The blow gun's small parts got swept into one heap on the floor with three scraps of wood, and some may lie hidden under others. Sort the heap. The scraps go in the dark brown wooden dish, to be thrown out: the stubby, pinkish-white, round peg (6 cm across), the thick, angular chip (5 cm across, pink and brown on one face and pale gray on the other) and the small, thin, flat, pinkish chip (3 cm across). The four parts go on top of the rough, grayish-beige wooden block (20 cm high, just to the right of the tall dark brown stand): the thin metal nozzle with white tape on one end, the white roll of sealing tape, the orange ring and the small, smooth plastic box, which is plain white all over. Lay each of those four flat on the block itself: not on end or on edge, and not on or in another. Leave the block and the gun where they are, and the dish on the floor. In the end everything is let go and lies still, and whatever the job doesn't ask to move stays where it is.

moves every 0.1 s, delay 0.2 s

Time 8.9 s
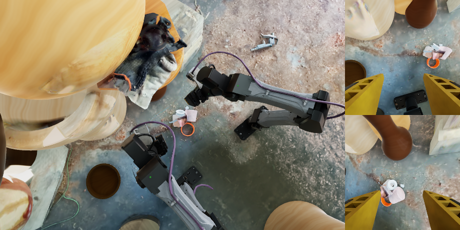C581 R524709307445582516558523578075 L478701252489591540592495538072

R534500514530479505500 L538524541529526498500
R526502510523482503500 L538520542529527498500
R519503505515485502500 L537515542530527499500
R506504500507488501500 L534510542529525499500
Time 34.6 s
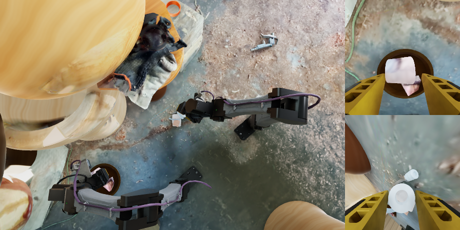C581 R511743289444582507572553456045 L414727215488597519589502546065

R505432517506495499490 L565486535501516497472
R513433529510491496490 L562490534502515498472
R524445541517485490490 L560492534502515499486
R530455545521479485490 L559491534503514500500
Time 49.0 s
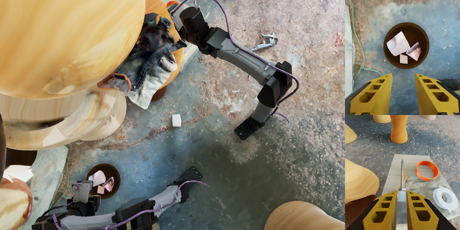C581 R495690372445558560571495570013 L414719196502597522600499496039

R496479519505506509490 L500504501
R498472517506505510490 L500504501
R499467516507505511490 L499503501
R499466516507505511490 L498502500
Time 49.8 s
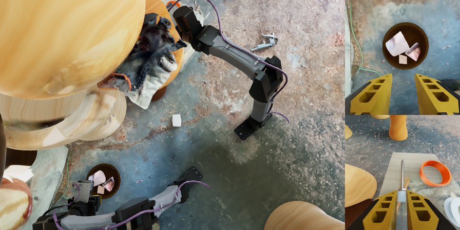C581 R492693376446558561573496568013 L414719196503597522600498496039

R499485504503502504490 L499501500
R499490500502501502490
R500494499
R500496498
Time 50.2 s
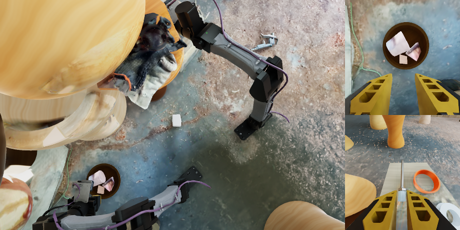C581 R492688379445553565575498566013 L414719196503597522600498496039

R500497497
R500497497
R500497498
R500497498
R500497498
R501497499
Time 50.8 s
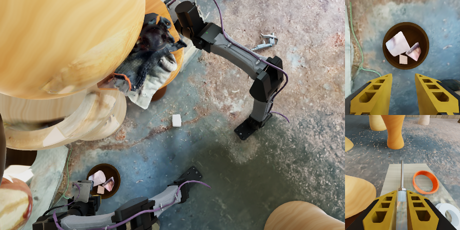C581 R492688379445552565576498566013 L414720196503597522600498496039

R501497499
R501498499
R500498499
R501498499
R501498499
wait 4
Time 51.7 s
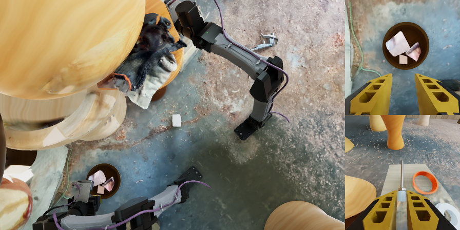C581 R492687379445552565576498565013 L414720196503597523600498496039

R501502500
R501502500
R500511500497500499490
R499520500495500498490
R499526500494501497490
R498533500492501496490
R498536500491501496490
R498539501491501495490
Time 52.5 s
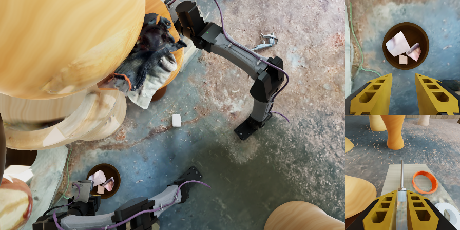C581 R492687379445552565576498565013 L414720196503597523600498496039

R497539501492501495490
R496540501492501495490
R496538501492501496490
R497537502493501496490
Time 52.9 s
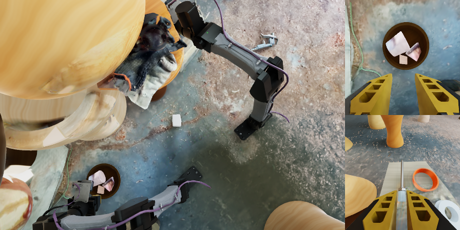C581 R493689378446554564576499565013 L414720196503597523600498496039

R497536502493500496490
R496535502494500496490
R496535502494500496515
R496535501494500496515
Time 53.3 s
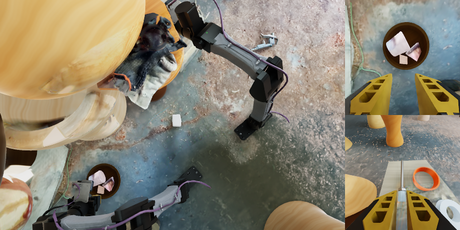C581 R493690378446555564577500564013 L414720196503597523600498496039

R496532501494500496513
R498522500496500497500
R499511499
R500504498
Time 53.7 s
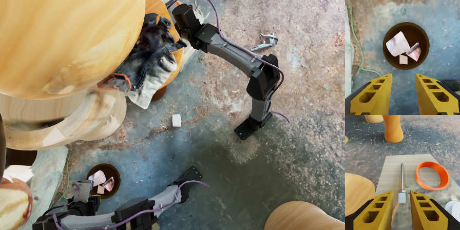C581 R492697379449559562577500564026 L414720196503597523600498496039

R501499498499499500500
R502494498500499501500
R504478496502500503500
R506463493505499505500
R508449491507499507500
R511435489509499509500
R522435479508499509500
R532444470507499507500
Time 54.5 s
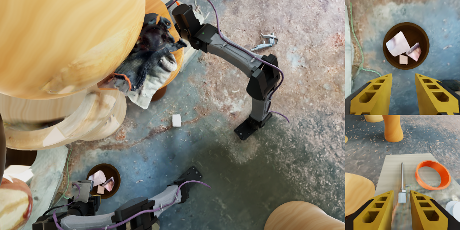C581 R493693378448557563577500564026 L414720196503597523600498496039

R544462458504497504500
R550473452503494502500
R550484447503489500540
R548489444504484499540
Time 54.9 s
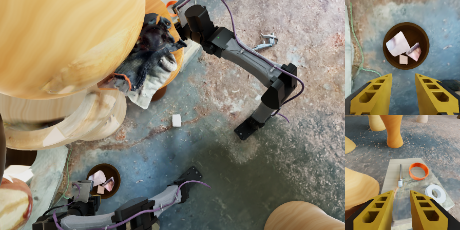C581 R504684367445554563576502565026 L414720196503597523600498496039

R536502440504480498534
R524512435503477496514
R510523433503475496508
R501528433503475496500
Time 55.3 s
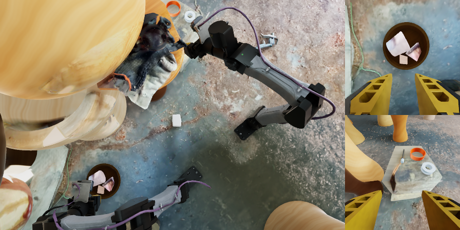C581 R519686350439557555567501574078 L414720196503597523600498496039

R493530431503474498500
R488527435504475501500
R485523439504476504500
R483522441505477505500
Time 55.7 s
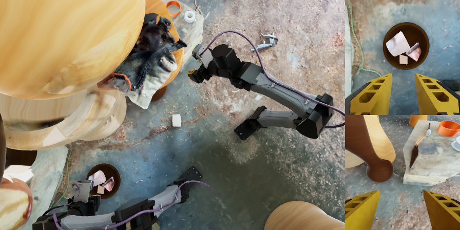C581 R520704326433565535546500589078 L414720196503597523600498496039

R482521442505477505500
R481521443505478505500
R480520444505478505500
R479522445505478505500
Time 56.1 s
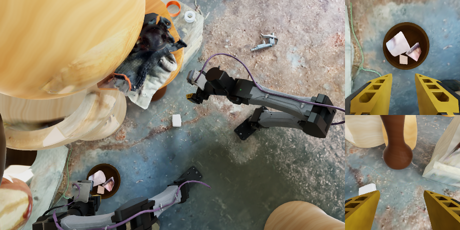C581 R517717309430569520528501596078 L414720196503597523600498496039

R479525448504481504500
R479528451504483504500
R478522460504489505500
R477515468504494507500
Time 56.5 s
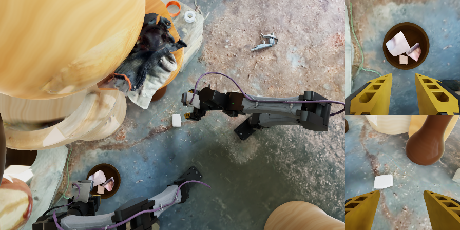C581 R513729290430571503505501600078 L414720196503597523600498496039

R479506481503499508500
R481501488503502509500
R486495497503503508500
R490492500502503507500
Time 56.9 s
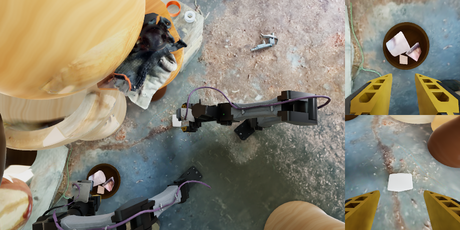C581 R509737280430571499498500600078 L414720196503597523600498496039

R494491503502502506500
R495492502502502505500
R496493502502501505500
R497493502502501504500
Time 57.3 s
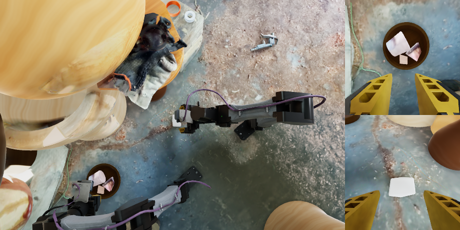C581 R507737279428569500499499600078 L414720196503597523600498496039

R498495501502501504500
R499496500
R499496500
R499496500
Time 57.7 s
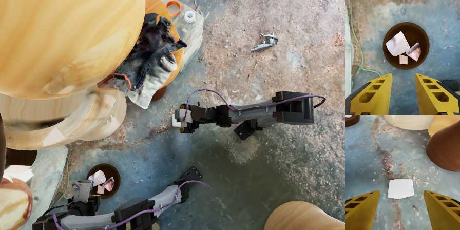C581 R507737280426567502500498600078 L414720196503597523600498496039

R499496500
R500496500
R500497500
R500497500
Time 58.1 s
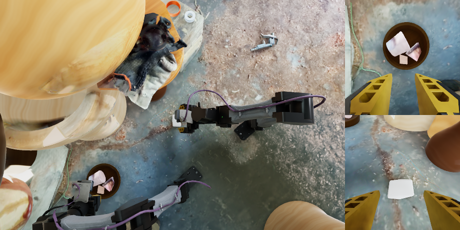C581 R506736280426567502501497600078 L414720196503597523600498496039

hold
hold
hold
hold
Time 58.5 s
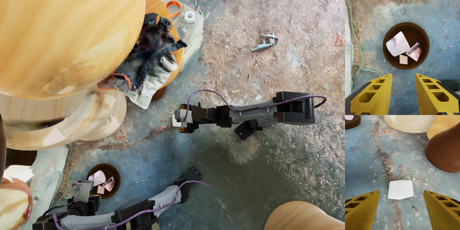C581 R506735280425566502501497600078 L414720196503597523600498496039

hold
R496509499
R492517499500499499500
R490524499
R490529498
R490523498501498499500
R490518498
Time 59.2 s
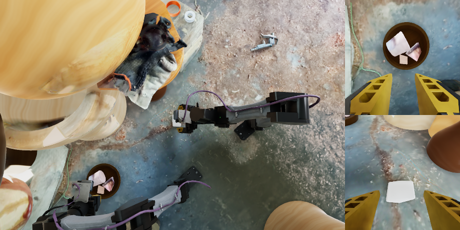C581 R505741280426567502501497600078 L414720196503597523600498496039

R492513498
R493511498
R494508498
R496508498
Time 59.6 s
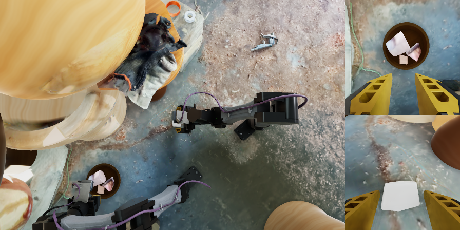C581 R503745280426567502501497600078 L414720196503597523600498496039

R497508498
R498508498
R499508498500498499465
R499508498500498499465
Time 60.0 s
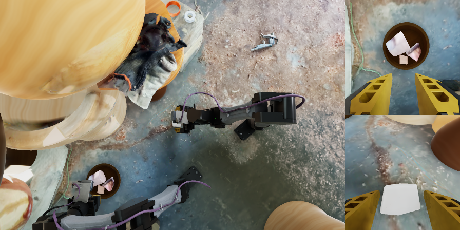C581 R502745280425566502501497600078 L414720196503597523600498496039

R499507498501498499480
R500506498501498498488
R502506498500499498488
R502506498500499497488
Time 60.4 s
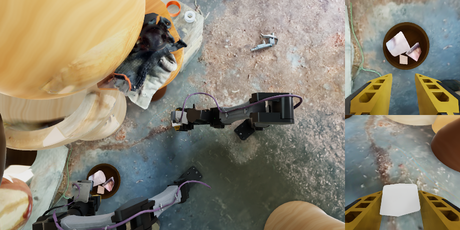C581 R501745280424565502500497600056 L414720196503597523600498496039

R502506498
R503506499
R503506499
R502506499
R503495499
R503484499
R506466509500501497490
R508448519500503498490
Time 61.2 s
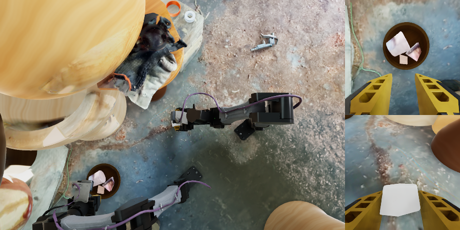C581 R502745280425566502500497600056 L414720196503597523600498496039

R509434536500509502490
R512432549499514502490
R520442556498517500490
R524450557498518498490
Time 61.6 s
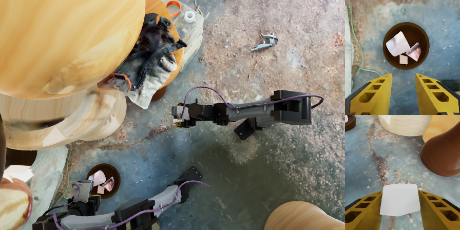C581 R503728288424564508508496600056 L414720196503597523600498496039

R526452557497518497490
R525450558498518498490
R524447559498518499490
R525446558499517499490
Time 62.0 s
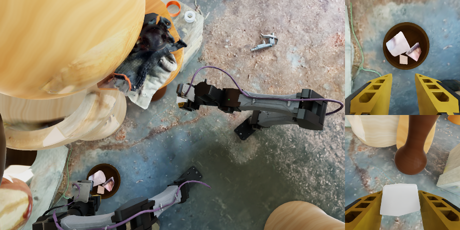C581 R509715309429566524529496596056 L414720196503597523600498496039

R525446557499517499490
R525447557499517499490
R521452558499517499490
R518458560498518499490
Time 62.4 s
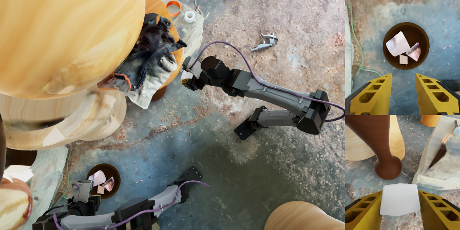C581 R514698330434564539548496587056 L414720196503597523600498496039

R509464562497519500490
R502466564497520501490
R485478560498519502490
R475490556498519502490
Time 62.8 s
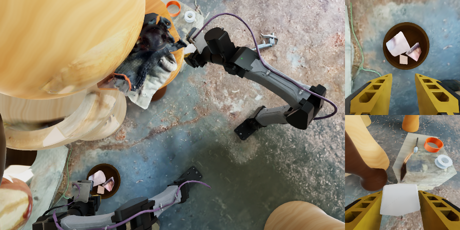C581 R514687350442565549562496578056 L414720196503597523600498496039

R473502545498516501490
R476506538499513501490
R486504526500510502490
R491500518501507503490
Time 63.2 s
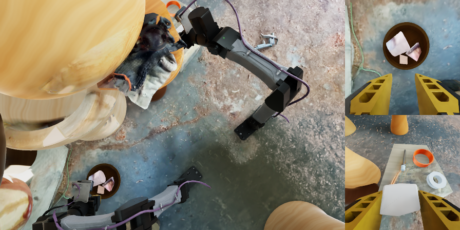C581 R504690367450567555572497569056 L414720196503597523600498496039

R496491511502506504490
R497484509503505505490
R497479508504504505490
R497478508504504505490
